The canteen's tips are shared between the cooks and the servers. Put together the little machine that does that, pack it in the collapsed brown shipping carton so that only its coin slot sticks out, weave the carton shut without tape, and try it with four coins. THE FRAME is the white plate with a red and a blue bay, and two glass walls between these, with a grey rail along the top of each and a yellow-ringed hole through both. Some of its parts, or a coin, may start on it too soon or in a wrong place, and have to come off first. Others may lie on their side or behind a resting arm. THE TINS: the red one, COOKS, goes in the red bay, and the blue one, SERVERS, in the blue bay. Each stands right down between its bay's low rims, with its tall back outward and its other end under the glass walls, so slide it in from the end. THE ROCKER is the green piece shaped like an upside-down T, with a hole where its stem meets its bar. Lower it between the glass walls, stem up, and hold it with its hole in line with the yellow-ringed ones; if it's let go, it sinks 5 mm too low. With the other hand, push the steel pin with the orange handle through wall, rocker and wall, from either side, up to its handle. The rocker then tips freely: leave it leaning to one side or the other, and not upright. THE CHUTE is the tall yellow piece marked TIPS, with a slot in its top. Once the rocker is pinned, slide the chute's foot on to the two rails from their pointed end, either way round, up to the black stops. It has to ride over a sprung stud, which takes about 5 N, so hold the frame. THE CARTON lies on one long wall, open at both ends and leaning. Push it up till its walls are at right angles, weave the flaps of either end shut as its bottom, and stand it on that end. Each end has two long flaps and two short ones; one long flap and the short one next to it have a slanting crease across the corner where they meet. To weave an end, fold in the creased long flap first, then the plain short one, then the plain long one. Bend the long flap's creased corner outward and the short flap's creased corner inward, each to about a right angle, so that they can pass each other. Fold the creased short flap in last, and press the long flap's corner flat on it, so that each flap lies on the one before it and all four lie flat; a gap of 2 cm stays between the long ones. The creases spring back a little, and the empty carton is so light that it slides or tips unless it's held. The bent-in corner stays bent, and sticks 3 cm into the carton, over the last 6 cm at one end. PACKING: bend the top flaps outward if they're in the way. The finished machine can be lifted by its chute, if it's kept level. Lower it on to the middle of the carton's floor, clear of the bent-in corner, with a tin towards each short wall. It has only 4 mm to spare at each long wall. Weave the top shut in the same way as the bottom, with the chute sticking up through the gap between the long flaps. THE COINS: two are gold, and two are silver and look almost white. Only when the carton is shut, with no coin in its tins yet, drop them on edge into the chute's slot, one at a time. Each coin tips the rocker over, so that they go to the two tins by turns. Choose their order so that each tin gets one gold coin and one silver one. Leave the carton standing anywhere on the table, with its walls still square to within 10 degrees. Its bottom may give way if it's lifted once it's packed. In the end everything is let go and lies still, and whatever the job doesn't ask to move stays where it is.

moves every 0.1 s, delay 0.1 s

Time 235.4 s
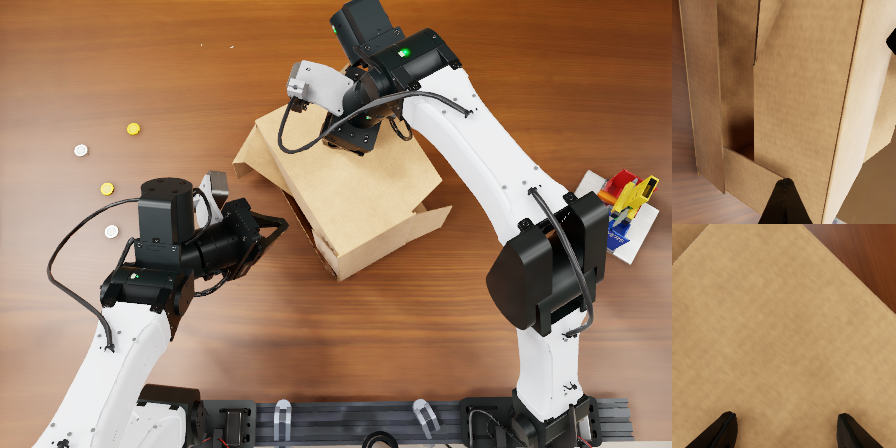C573 R501688349462591515529496596048 L483686313569555547544416532000

R500513493495499499500 L475450495503494499500
R500513493495499499500 L470465507503494497500
R499513493495499499500 L465475517503494495500
R500513493495499499500 L461489530504496493500
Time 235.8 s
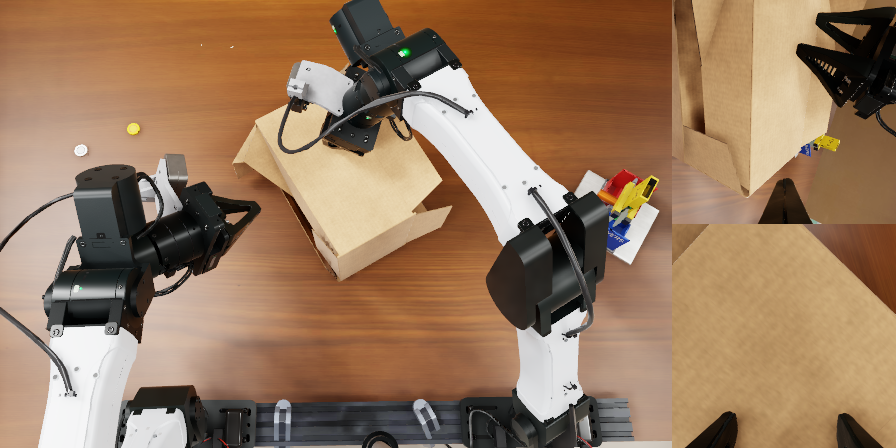C573 R501688349462591515529496596048 L476669312568550553539414532000

R499513493495499499500 L460500537505498492500
R499513493495499499500 L462518543507502491500
R499513493496499499500 L466530544508504491500
R499513494496499499500 L476548540505506493500
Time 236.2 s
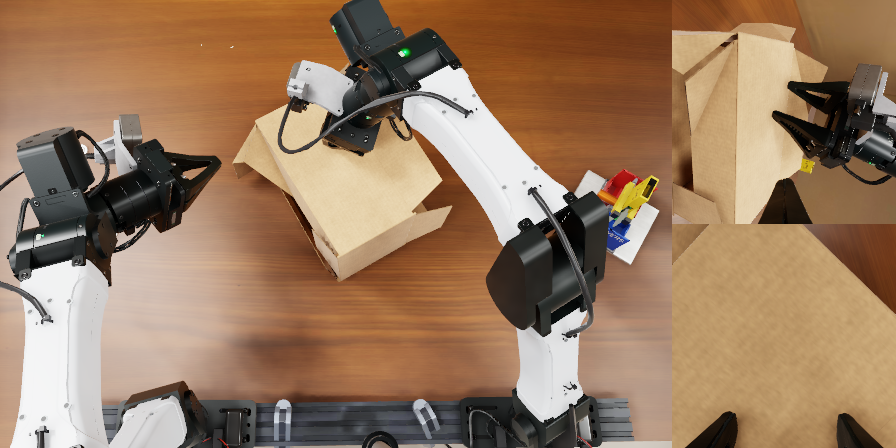C573 R501688349462591515529496596048 L462667328571539559529408526000

R500513493495499498500 L484558535503507494500
R500513493495499498500 L489566532502507495500
R499512494495499499500 L490570530501506496500
R499512494496499499500 L490567528501505496500
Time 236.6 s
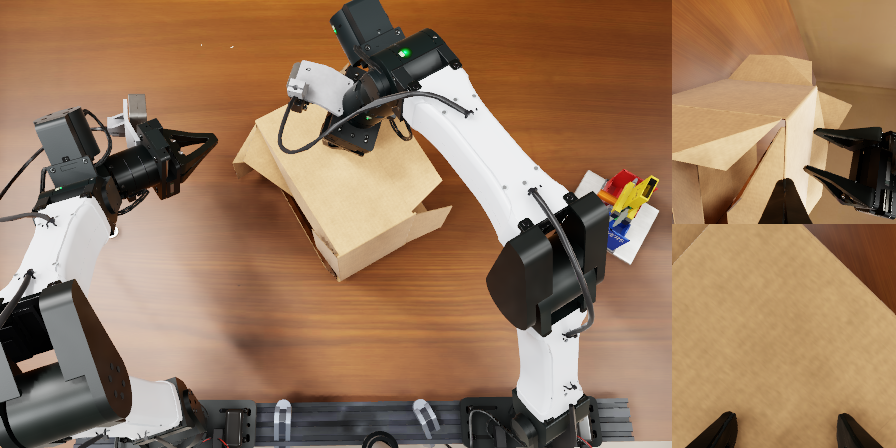C573 R501688349462591515529496596048 L457685344578530555525405517000

R499512494496499499500 L491563527501505497500
R499512494496499499500 L495550519500503498500
R500513493495499499500 L499538511500502498500
R500513493495499498500 L510522500
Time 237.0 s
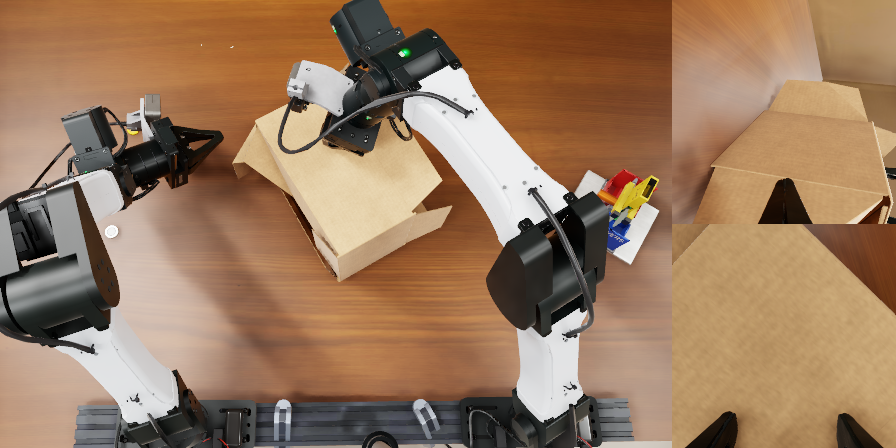C573 R501688349462591515529496596048 L455704354581526552523404513000

R500513493495499498500 L518514493
R499512494496499499500 L521509480494499498500
R499512494496499499500 L519509468490497498500
R499512494496499499500 L516505464491496499500
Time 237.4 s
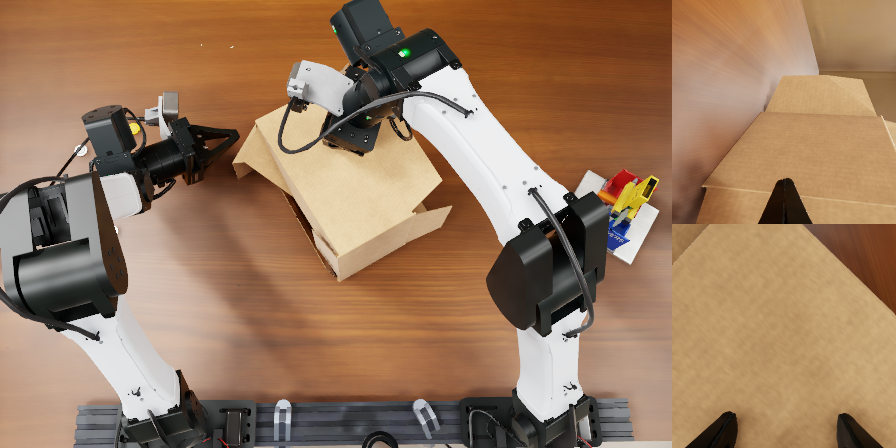C573 R501688349462591515529496596048 L461705355584523550523403506000

R500513493495499499500 L515499466495495501500
R500513493495499498500 L520504472495495501500
R500513493495499498500 L526511476493496500500
R499512494496499499500 L529517484491496499500
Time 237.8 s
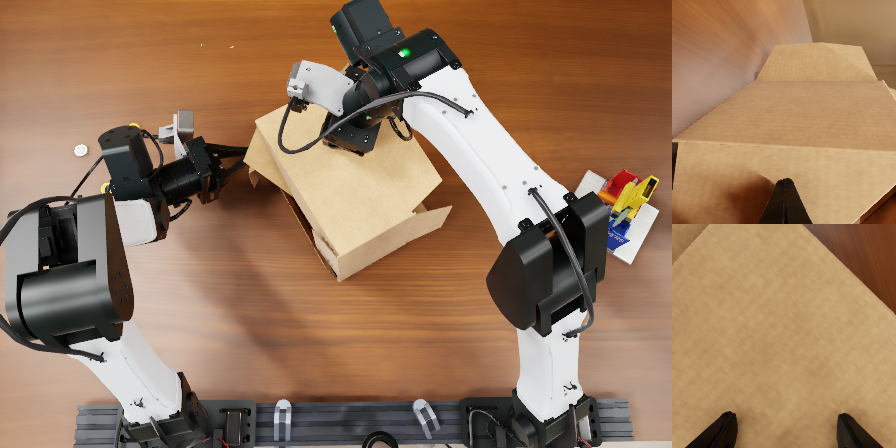C573 R501688349462591515529496596048 L468704347583523551523403506000

R499512494496499499500 L530520489490496499500
R499513494495499499500 L522520489489497499500
R499513493495499499500 L513521487489498498500
R499513494496498499500 L504521486490498499500
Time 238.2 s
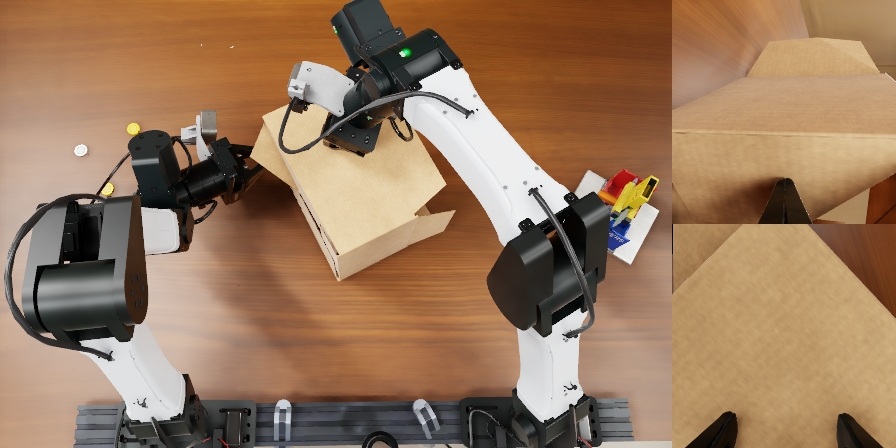C573 R501688348463592515529496596048 L477704347582522552523403505000

R499513494496498499500 L503521486490499500500
R499513494496499499500 L502521486491499500500
R499513494496499499500 L502520487491499500500
R499513494496499498500 L502520487492499500500
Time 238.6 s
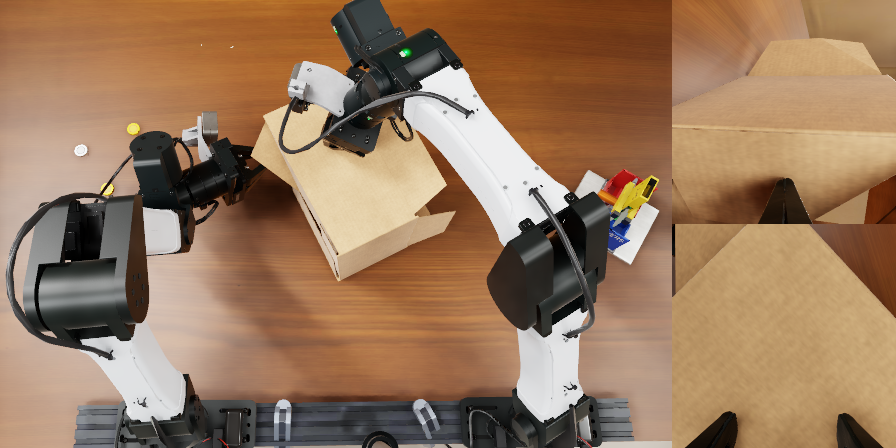C573 R501688348463592515529496596048 L477704347582522552522403507000

R499513494496498499500 L502519487492499500500
R499513494496499499500 L502520487492499500500
R499513494496498499500 L502520487492499500500
R499513494496498498500 L502520487492499500500
R499513494496498499500 L502520487492499500500
R499513494496499499500 L502520487492499501500
R499513494496499499500 L502517488493499501500
R499513494496498498500 L501514490495499501500
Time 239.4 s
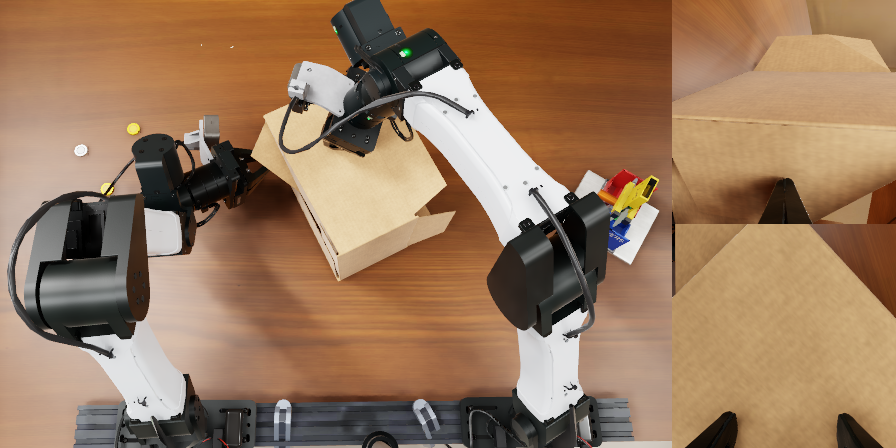C573 R501688348463592515529497596048 L478705346582523552521403509000

R499513494496498499500 L501513490495499501500
R499513494496498499500 L501513491495499501500
R499513494496499499500 L500513491495499501500
R499513494496499499500 L500513491495499501500
R499513494496498498500 L500513491495499501500
R499513494496498498500 L500513491495499501500
R499513494496499499500 L500513491495499501500
R498512495496499499500 L500510493496499501500
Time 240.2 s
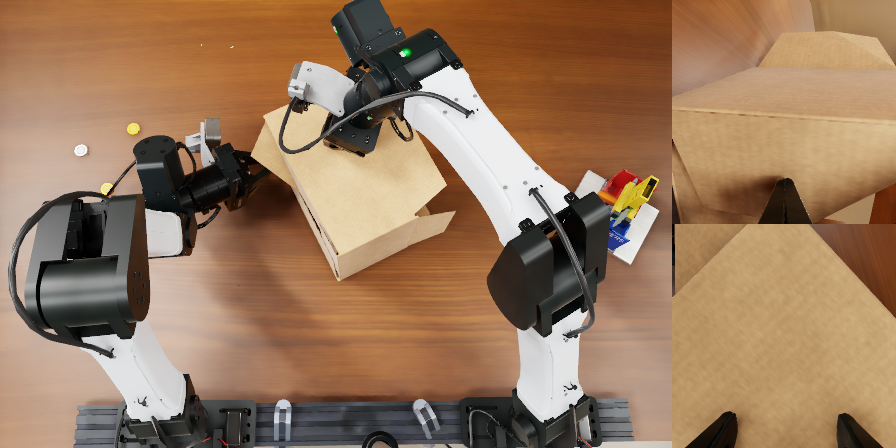C573 R501688348463592515529497596048 L478706345582524551521403511000

R499513494496499498500 L499506497
R499513494496499499500 L498503499
R499513494496499499500 L498503500
R499513494496499498500 L498503500
R499513494496498498500 L498503500
R499513494496499499500 L498502500
R499512495496499499500 L498502500
R499513494496498499500 L498502500
R499513494496499498500 L498502500
R499513494496499498500 L498502500
R499513494496498499500 L498502500
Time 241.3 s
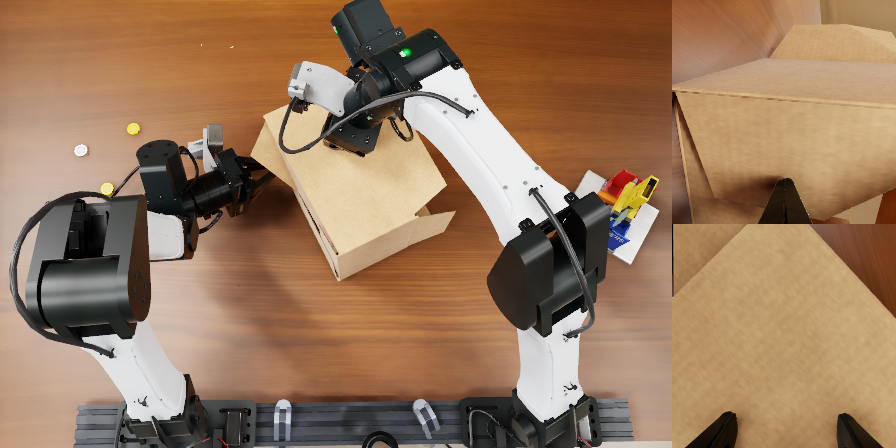C573 R501688348463592515529497596048 L479708343582526551522403514000

R499513494496498499500 L498501500
R499513494496499498500 L498501501
R499513494496499498500 L498500501
R499513494496498499500 L498500501
R499513494496499499500 L498500501
R499513494496499499500 L498500501
R499513494496499498500 L498500501
R499513494496499498500 L498500501
R499513494496499499500 L493487498503499500500
R499513494496499499500 L487474496504499500500
R499513494496499498500 L481470484507499502500
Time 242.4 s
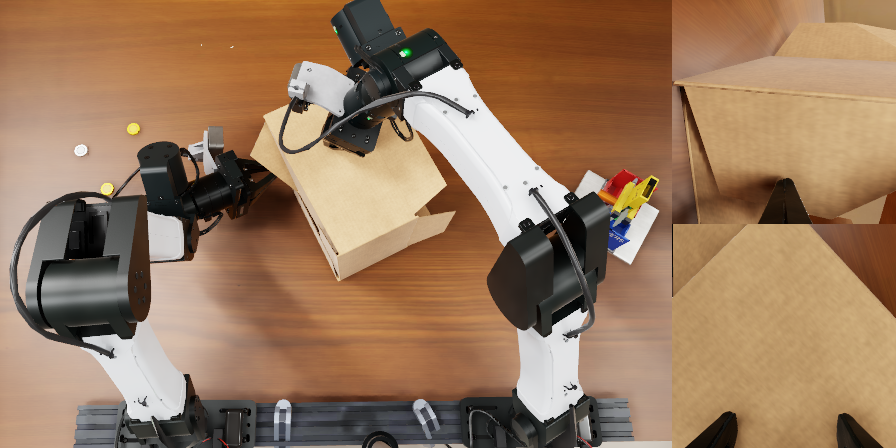C573 R501688348463592515529497596048 L479709342582528550522404517000

R499513494496498498500 L475465477513498503500
R499513494496498499500 L475468462516497506500
R498512495496499499500 L478472452517497508500
R499513494496499499500 L484469459520500510500
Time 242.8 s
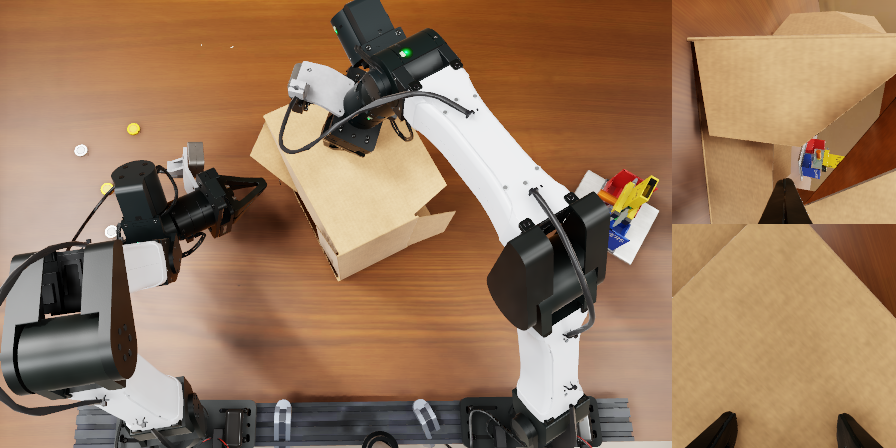C573 R501688348463592515529497596048 L473703334580528553524404514000

R499513494496499499500 L487467471522502512500
R499513494496499498500 L491460492526505513500
R499513494496499498500 L493454508529507514500
R499513494496499499500 L498463526525510512500
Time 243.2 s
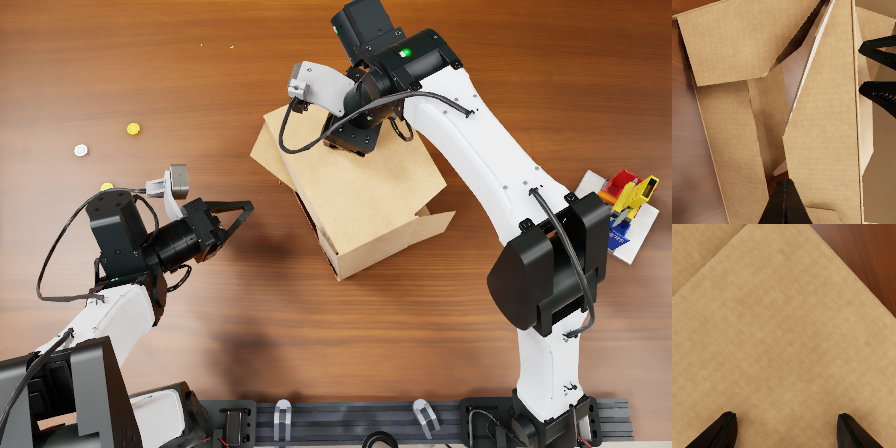C573 R501688348462592515529497596048 L470695322577528557535407498000

R499513494496499499500 L502469540522512511500
R499513494496499498500 L506476542517513509500
R499513494496499498500 L510480538515513508500
R499513494496499499500 L514485530514509505500
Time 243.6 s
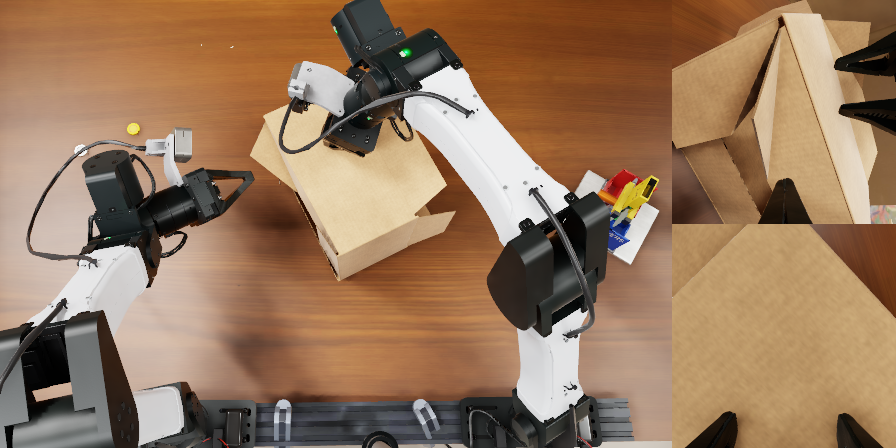C573 R501688348462592515529497596048 L471690332581528552543412480000

R499513494496498499500 L518492523511505503500
R499513494496498499500 L509507517505502501500
R499513494496499498500 L496516518
R499513494496499498500 L489521520
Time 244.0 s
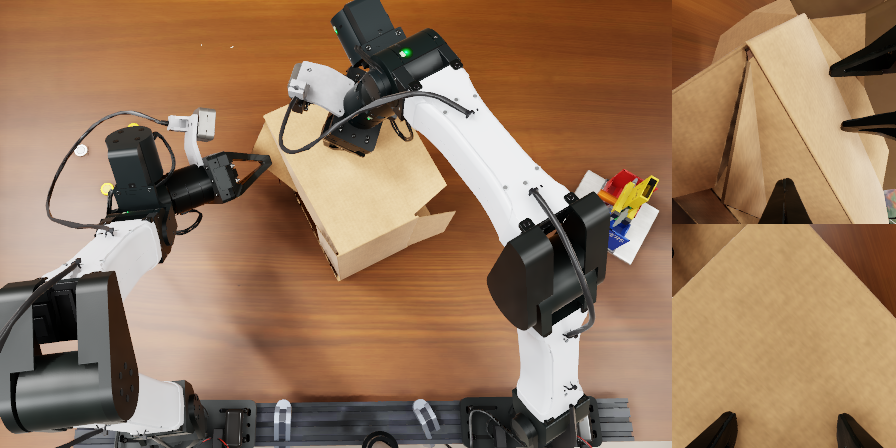C573 R501688348462592515529497596048 L476692338584527547544416470000

R499513494496498499500 L488519523503498500500
R499513494496499499500 L490507519504499500500
R499513494496499498500 L490498514504499500500
R499513494496498498500 L491489512506499500500
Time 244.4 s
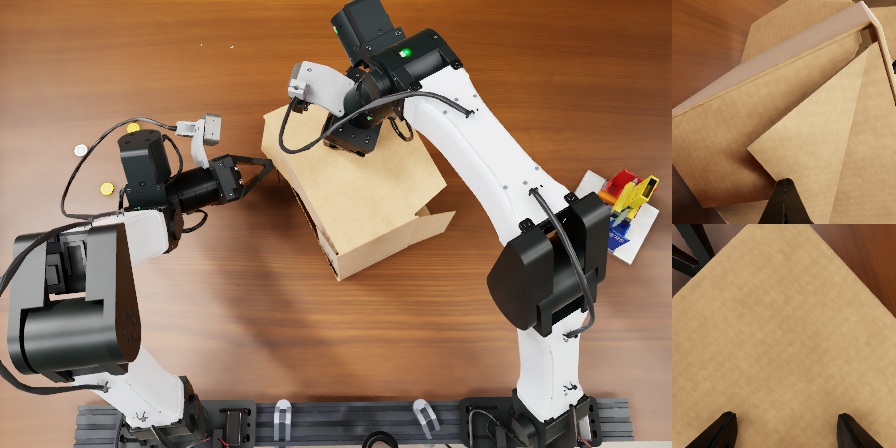C573 R501688348462592515529497596048 L476701341584528546544415473000

R499513494496499499500 L491487511506499500500
R498512494496499499500 L492488510506499500500
R499513494496499498500 L492488510506499500500
R499513494496498498500 L492488510505499500500
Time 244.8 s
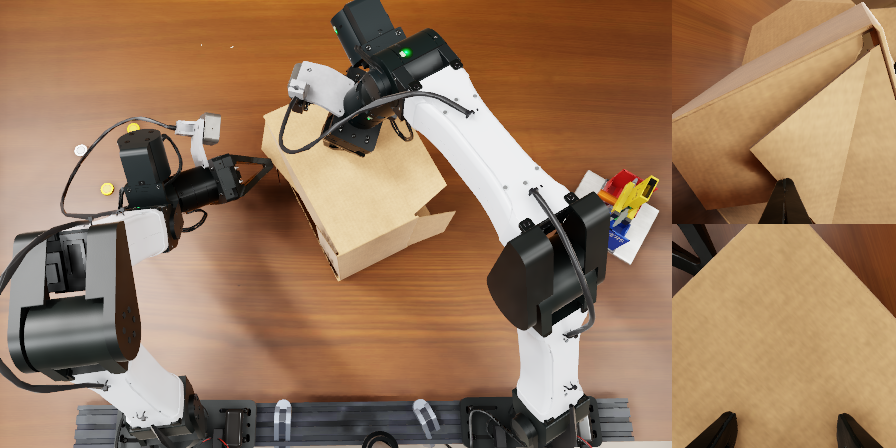C573 R501688348462592515529497596048 L476701341584528547544415472000

R499513494496498499500 L492488510505499500500
R498512495496499499500 L492488510505499499500
R499513494496499498500 L492488510505499499500
R499513494496499499500 L492488510504499499500
R499513494496499499500 L492489509504499499500
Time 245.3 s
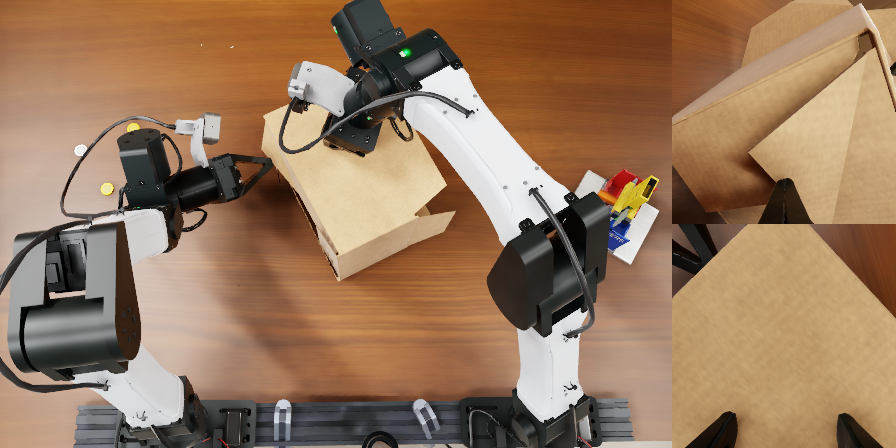C573 R501688348462592515529497596048 L476701341584528547545415471000

R499513494496498498500 L492488509504499499500
R499513494496498498500 L492489509504499499500
R499513494496499499500 L492489509504499499500
R498512495496499499500 L492489509504499499500
R499513494496499498500 L492489509504499499500
R499513494496499499500 L490485512504499499500
R499513494496499499500 L489482514503499499500
R499513494496499498500 L494488508
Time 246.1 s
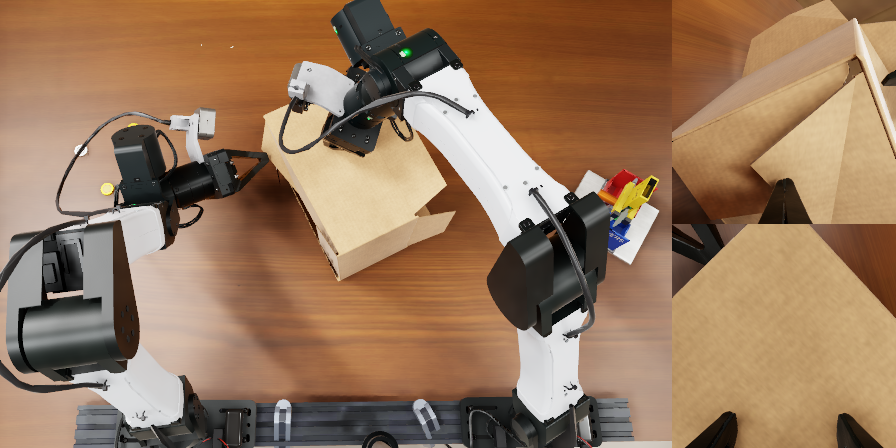C573 R501688348462592515529497596048 L474699343583527548545416470000

R499513494496498498500 L499495501
R499513494496499499500 L502500497
R498513494496499499500 L503502495
R499513494496499498500 L503504494
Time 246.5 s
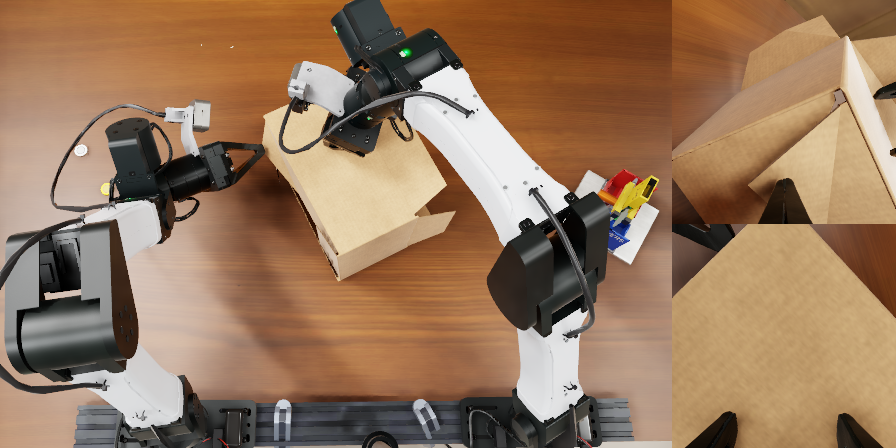C573 R501688348462592515529497596048 L473697345583526549545417468000

R499513494496498498500 L503505493
R499513494496498499500 L503504494
R498513495496499499500 L503504494
R499513494496499498500 L503504494
R499513494496499498500 L502504495
R498512494496498499500 L502504495
R499513494496499499500 L502504495
R499513494496499499500 L502504495
R499513494496498498500 L503504494
R499513494496499498500 L502503495
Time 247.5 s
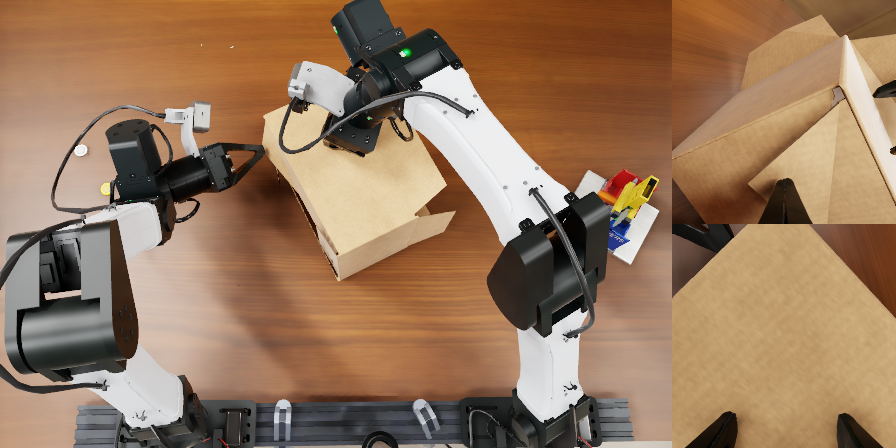C573 R501688348462592515529497596048 L473698345583526550545417468000

R499513494496499499500 L501501497
R499513494496499499500
R499513494496499498500
R499513494496498498500
R499513494496499499500
R498513494496499499500
R499513494496498498500
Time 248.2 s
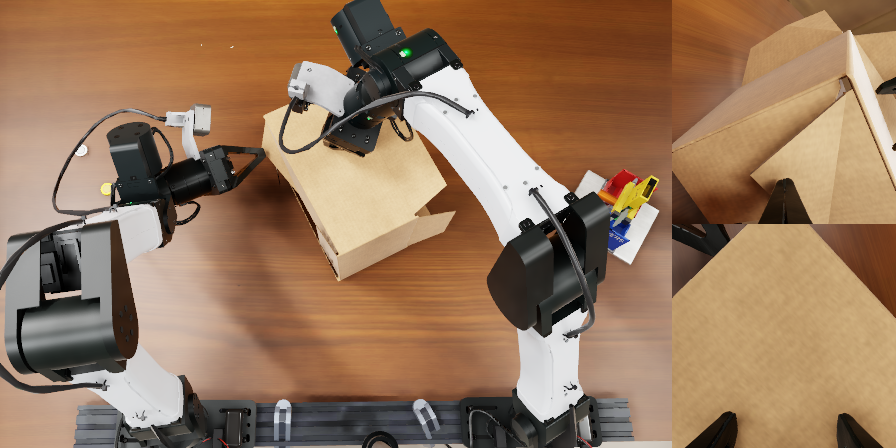C573 R501688348462592515529497596048 L473698344583526549544416469000

R499513494496499498500
R499513494496499499500
R499513494496498499500 L504503504
R499513494496499498500 L507506507
R499513494496499499500 L507508506
R499513494496499499500 L508509507
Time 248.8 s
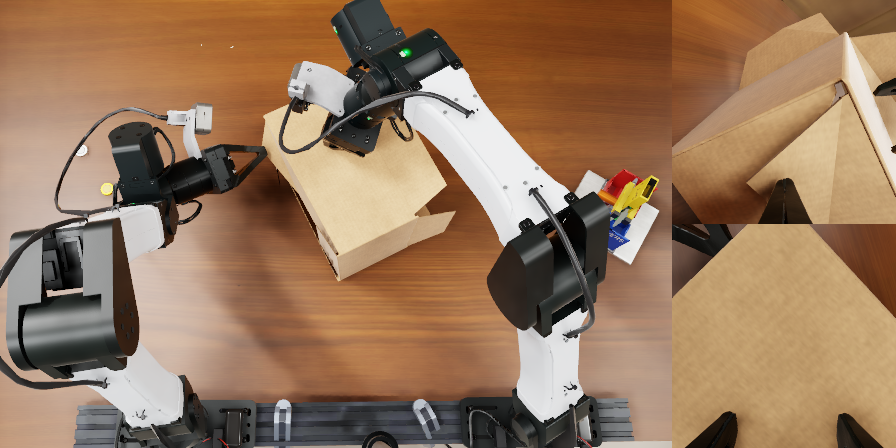C573 R501688348462592515529497596048 L474698345583525550544416467000

R499513494496498498500 L508507509
R499513494496499498500 L510507510
R499513494496499499500 L508506508
R498513494496499499500 L508505509
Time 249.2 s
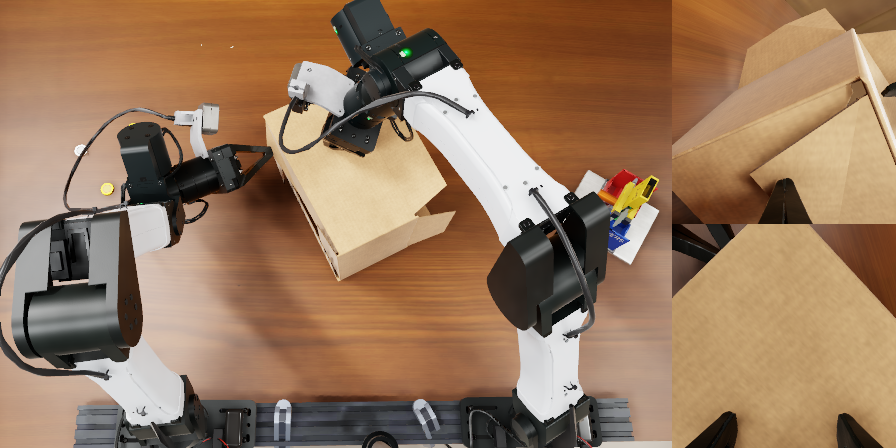C573 R501688348462592515529497596048 L476700345584524549543416468000

R499513494496498498500 L508503510
R499513494496499498500 L510503511
R499513494496499499500 L510501512
R499513494496499499500 L509500511
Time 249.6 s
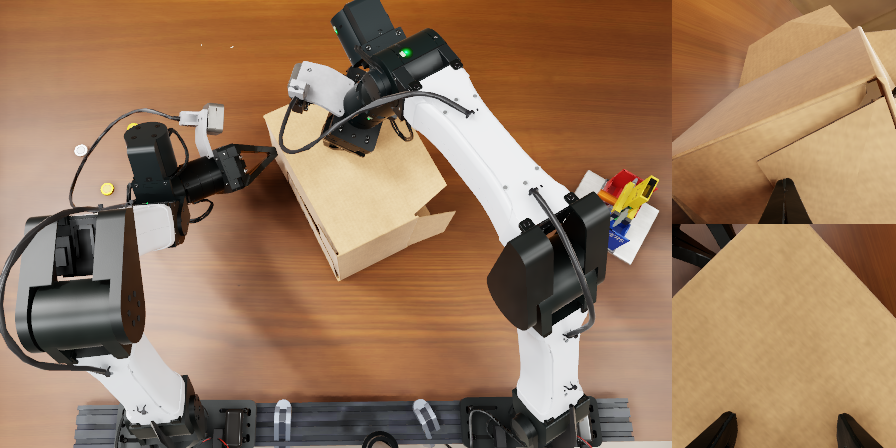C573 R501688348462592515529497596048 L477701346584525549543415469000

R499513494496499498500 L508500510
R499513494496498498500 L507500510
R498513494496498498500 L507500510
R498512495496499499500 L507500510
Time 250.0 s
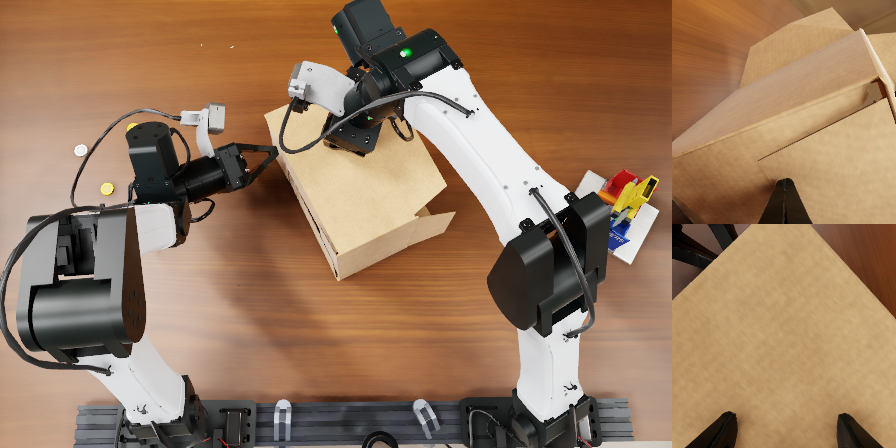C573 R501688348462591515529497596048 L478701346583525549543415470000

R498512495496499499500 L507500509
R498512494496498499500 L507500509
R498513494496498498500 L505500507
R498513494496498498500 L503500506
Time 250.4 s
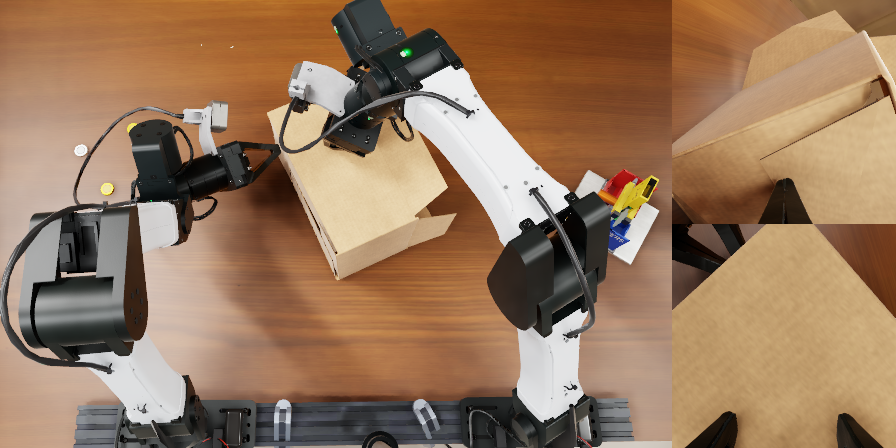C573 R501688348462591515529497596048 L478701347583525549544415470000

R498512495496498499500 L503499506
R498512495497499499500 L504499506
R498512495497498499500 L503499506
R498513494496498498500 L503499506
R498513494496498498500 L503499506
R498513495496499498500 L503499506
R498512495496498499500 L503499506
R498512495496498499500 L503499505
R498512495497498499500 L501499503
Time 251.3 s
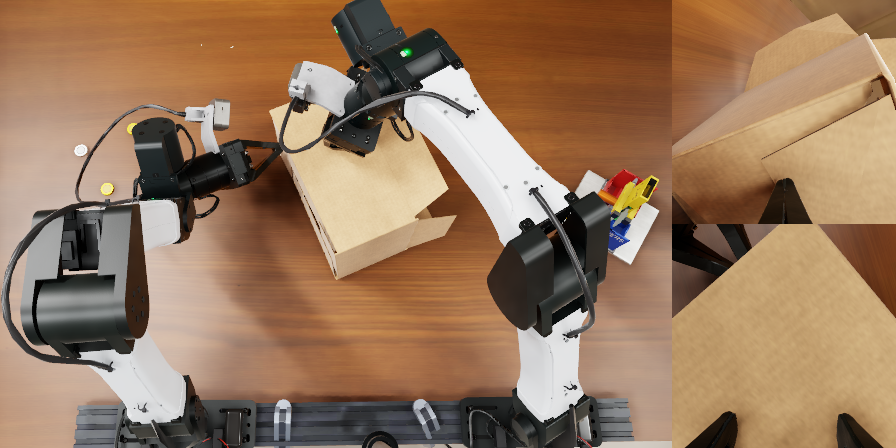C573 R501688348462592514529497596048 L479701348583526549544415470000

R498512495497498499500 L500499502
R498513494496498498500 L500499502
R498513494496498498500 L500499502
R498512495496498498500 L500499502
R498512495497499499500 L499499502
R497512496497499499500
R498513494496498498500
R498512494496498498500
R497489497498498499500 L493486499503500501500
R495465501500499501500 L487474496505500501500
R496452502503501504500 L472474489506500501500
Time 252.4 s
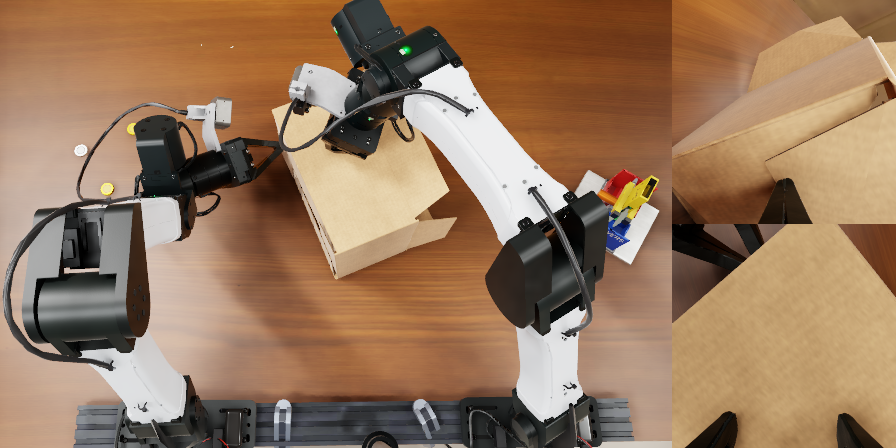C573 R502688346465593510529501596048 L479701348583527548544415471000

R498442504508503508500 L460474484508500501500
R511454489505509510500 L452478478511501505500
R523462476502515513500 L455478472515503509500
R537456460502524519500 L464468468526506517500
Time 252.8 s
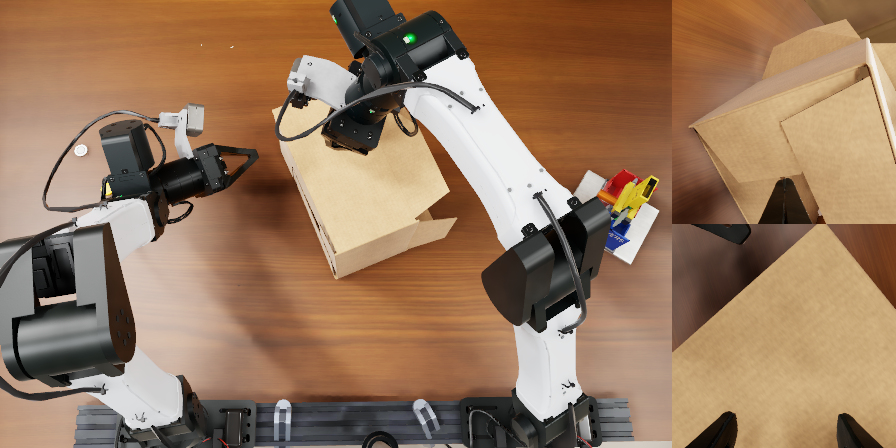C573 R503682343464593510531502595048 L469699342582531549547415477000

R546449454502531524500 L468461468535508524500
R547454456496536524500 L470459465538511530500
R542464461489537523500 L469463464539512533500
R535479471482537521495 L467466465540513536500
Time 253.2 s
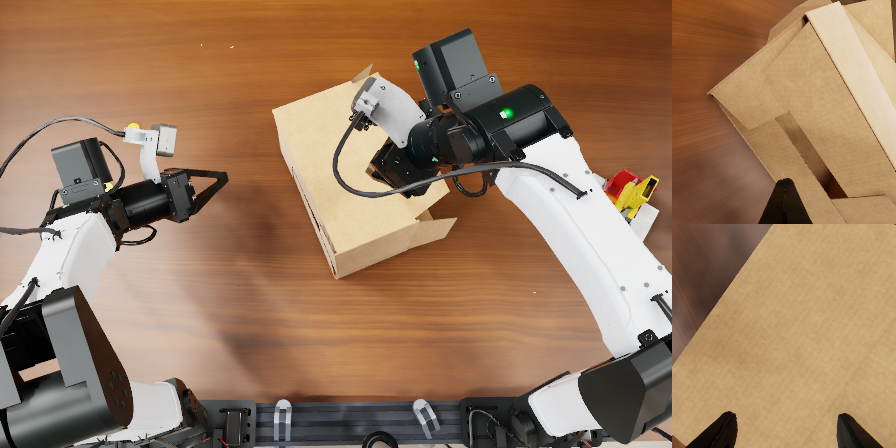C573 R518672329453585523557510582048 L460690330579539548559429461000

R532489477478537520495 L466469464539514537500
R529491480476537519495 L466471464536516536500
R527491480476536518500 L466473465534517535500
R524490483476536517500 L471477472531515531500
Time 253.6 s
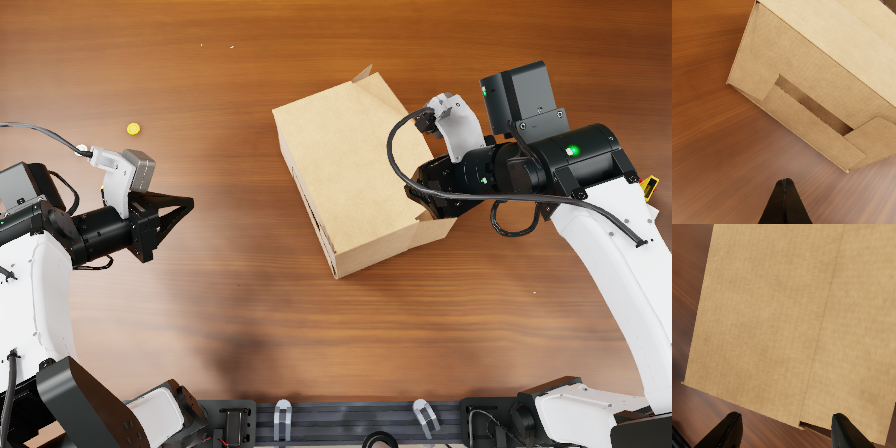C573 R530673321450584521580535549043 L451681316572548549568460439000

R523491484476535517500 L477481477529514527500
R522493487476535516500 L493492491522510520500
R522494488476535515500 L504502502516507513500
R520495490477535515495 L508504502508503506500
